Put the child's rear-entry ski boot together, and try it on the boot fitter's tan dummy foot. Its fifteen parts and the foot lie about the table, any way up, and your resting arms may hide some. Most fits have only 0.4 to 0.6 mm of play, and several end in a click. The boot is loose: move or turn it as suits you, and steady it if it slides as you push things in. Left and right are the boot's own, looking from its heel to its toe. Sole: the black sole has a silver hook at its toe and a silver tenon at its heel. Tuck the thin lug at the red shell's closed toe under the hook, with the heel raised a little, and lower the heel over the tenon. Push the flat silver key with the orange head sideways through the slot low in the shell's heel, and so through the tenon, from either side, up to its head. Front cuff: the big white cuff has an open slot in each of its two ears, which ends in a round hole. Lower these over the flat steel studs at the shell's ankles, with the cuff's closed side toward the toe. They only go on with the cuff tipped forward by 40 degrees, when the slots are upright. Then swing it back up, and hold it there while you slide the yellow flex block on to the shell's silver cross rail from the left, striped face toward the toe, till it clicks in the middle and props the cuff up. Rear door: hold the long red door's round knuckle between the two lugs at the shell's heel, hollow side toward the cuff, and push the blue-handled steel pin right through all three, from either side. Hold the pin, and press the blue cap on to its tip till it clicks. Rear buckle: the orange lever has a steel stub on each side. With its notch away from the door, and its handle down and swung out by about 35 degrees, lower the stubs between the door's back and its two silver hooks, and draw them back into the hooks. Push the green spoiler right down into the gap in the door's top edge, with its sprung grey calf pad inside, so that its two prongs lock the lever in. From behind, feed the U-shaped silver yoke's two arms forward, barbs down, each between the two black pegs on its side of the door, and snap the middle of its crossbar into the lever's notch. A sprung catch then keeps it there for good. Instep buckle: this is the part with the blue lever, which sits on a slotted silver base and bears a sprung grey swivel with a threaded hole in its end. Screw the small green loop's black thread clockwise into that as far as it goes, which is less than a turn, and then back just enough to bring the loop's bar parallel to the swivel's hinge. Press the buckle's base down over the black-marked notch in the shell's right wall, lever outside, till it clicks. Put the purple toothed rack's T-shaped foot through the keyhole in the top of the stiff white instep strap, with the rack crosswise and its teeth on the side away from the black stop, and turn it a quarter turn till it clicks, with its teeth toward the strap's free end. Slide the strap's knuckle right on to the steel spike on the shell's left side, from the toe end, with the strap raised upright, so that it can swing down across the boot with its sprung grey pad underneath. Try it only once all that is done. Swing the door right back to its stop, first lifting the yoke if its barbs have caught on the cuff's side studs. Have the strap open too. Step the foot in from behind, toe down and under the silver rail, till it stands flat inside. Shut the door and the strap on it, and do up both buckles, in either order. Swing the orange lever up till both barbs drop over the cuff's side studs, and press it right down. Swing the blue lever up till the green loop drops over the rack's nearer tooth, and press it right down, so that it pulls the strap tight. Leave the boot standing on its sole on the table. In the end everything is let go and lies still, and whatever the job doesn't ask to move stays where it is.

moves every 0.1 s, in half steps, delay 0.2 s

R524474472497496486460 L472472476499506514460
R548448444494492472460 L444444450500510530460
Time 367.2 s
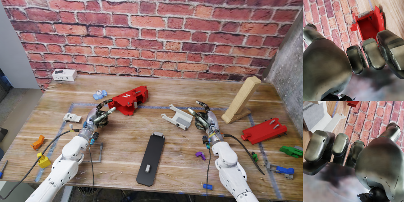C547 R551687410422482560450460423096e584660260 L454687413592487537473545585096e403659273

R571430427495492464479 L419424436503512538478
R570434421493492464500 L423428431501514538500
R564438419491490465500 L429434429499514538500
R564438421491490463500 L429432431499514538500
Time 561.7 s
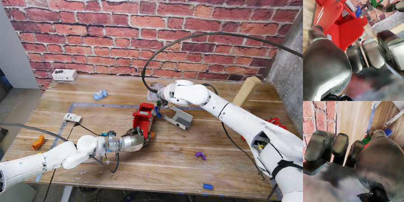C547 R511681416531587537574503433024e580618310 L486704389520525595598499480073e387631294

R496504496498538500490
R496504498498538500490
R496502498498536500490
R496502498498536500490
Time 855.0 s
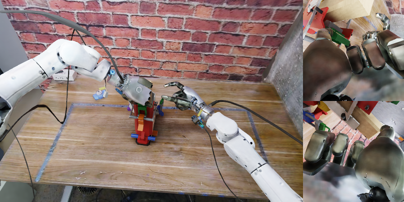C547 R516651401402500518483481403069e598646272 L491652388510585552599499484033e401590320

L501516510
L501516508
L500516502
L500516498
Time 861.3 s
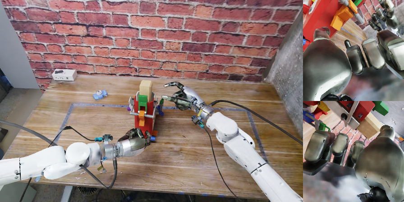C547 R516651401402500518483481403070e598646272 L489678371517519597598499483045e375616287

L502496502
L502496502
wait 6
L503502514
L504504528500496500500
L506504534
L506500532
L504500524
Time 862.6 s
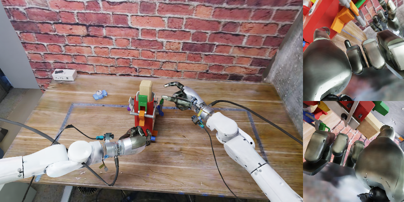C547 R516651401402500518483481403070e598646272 L489679375515519597599499484045e376617288

L503500520
L503502518
L503500518502500500500
L501500516
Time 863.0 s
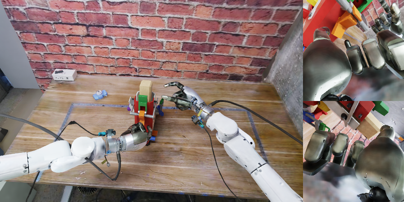C547 R516651401402500518483481403070e598646272 L490680380515519597599499485045e378618291

L503500514
L503500510500500502495
L502498506500500500495
L500496504500500500495
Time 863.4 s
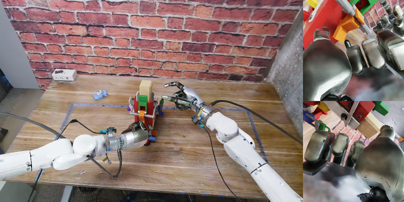C547 R516651401402500518483481403070e598646272 L490680382515518597599499485040e379618292

L500498502500500500495
L500498502500500500495
L500498502500500500495
L500498502500500500495
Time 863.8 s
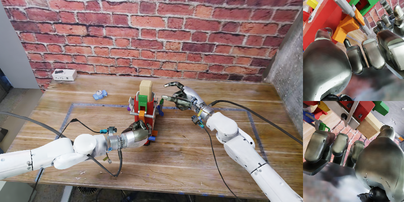C547 R516651401402500518483481403070e598646272 L490680382515518597599499485031e379619292

L500498502500500500495
L500498502500500500495
L500498500500500500495
L500500500500500500495
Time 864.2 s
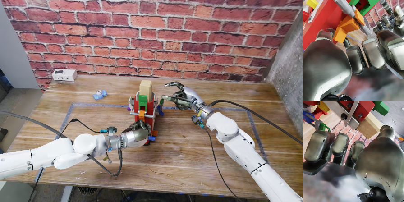C547 R516651401402500518483481403070e598646272 L490680382515518597599499485022e379619292

L500500500500500500495
L500500500500500500495
L500500500500500500495
L500500500500500500495
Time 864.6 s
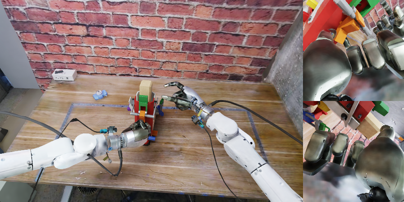C547 R516651401402500518483481403070e598646272 L490680382515518597599499485019e379619292

L500500500500500500508
hold
hold
hold
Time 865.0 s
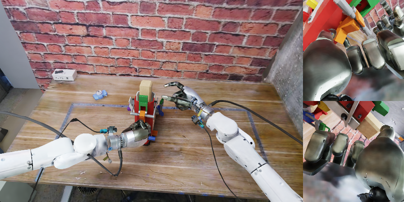C547 R516651401402500518483481403070e598646272 L490680382515518597599499485019e379618292

L497492488488500503500
L496484474474500504500
L496474470470502506500
L496468476470502506500
L497460484470500506500
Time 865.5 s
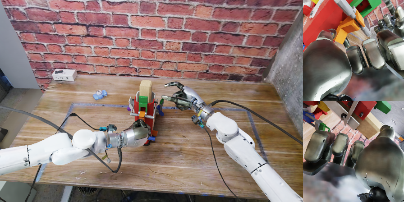C547 R516651401402500518483481403070e598646272 L490679378514534593599498486019e378614293

L497452490472500504500
L500444498476500504500
L501438508476500504500
L505434518478500504500
